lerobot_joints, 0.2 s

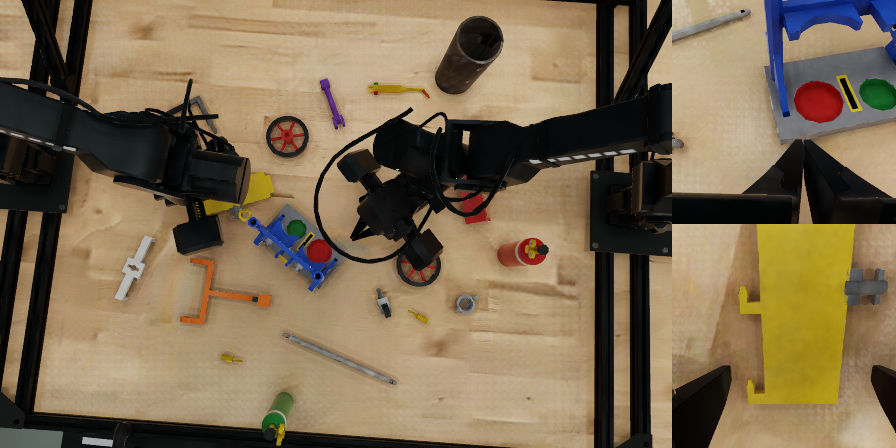R joints -5 96 50 -43 2 -25, 32 -201 23, 3 0 -100, 94 33 3, 76. L joints -1 104 46 10 -31 -31, 74 48 50, 50 -58 -64, -76 -65 0, 0. Camera 148 21 756, -12 -1 -99, -7 100 0
{"right_j1.pos": -5.2, "right_j2.pos": 96.4, "right_j3.pos": 50.2, "right_j4.pos": -43.5, "right_j5.pos": 1.7, "right_j6.pos": -25.1, "right_grip.pos": 95, "left_j1.pos": -0.9, "left_j2.pos": 104.4, "left_j3.pos": 46.4, "left_j4.pos": 9.7, "left_j5.pos": -31.4, "left_j6.pos": -30.9, "left_grip.pos": 0}

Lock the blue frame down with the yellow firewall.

{"right_j1.pos": -5.4, "right_j2.pos": 97.5, "right_j3.pos": 49.8, "right_j4.pos": -42.1, "right_j5.pos": 1.7, "right_j6.pos": -25.3, "right_grip.pos": 96, "left_j1.pos": -0.9, "left_j2.pos": 104.4, "left_j3.pos": 46.4, "left_j4.pos": 9.7, "left_j5.pos": -31.4, "left_j6.pos": -30.9, "left_grip.pos": 0}
